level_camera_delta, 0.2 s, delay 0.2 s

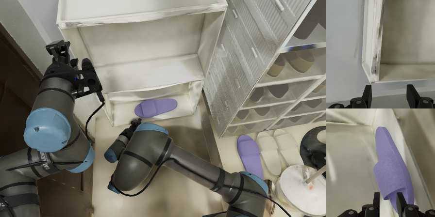R -150 1221 567, 43 38 82, -16 93 -34, 26. L -268 460 431, -16 31 94, 14 95 -29, 51. Camera 1262, 0 88 48, 100 0 0

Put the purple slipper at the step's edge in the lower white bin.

R500492489501500501501 L500500500500500500499
